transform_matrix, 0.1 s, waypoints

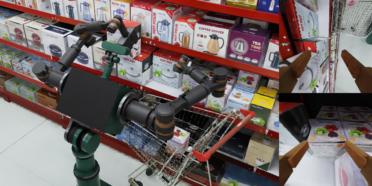R 832 -197 206, 87 11 -48, 13 -99 0, 60. L 602 91 356, 44 -7 -89, -90 -1 -44, 51. Base. Head 0 30. Camera -824 -909 1237, 69 46 -56, 56 -83 0
right matrix: 0.473 0.129 0.872 0.832 0.060 -0.992 0.114 -0.197 0.879 -0.001 -0.477 0.206; gripper: 0.060
left matrix: -0.023 -0.897 0.441 0.602 -0.998 -0.008 -0.069 0.091 0.065 -0.441 -0.895 0.356; gripper: 0.051
base: 0.000 0.000 0.000
head: 0.000 0.522

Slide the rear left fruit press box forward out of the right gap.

right matrix: 0.473 0.117 0.873 0.851 0.053 -0.993 0.104 -0.199 0.879 -0.002 -0.476 0.203; gripper: 0.055
left matrix: -0.017 -0.897 0.442 0.602 -0.998 -0.010 -0.059 0.092 0.057 -0.442 -0.895 0.356; gripper: 0.050
head: 0.000 0.524
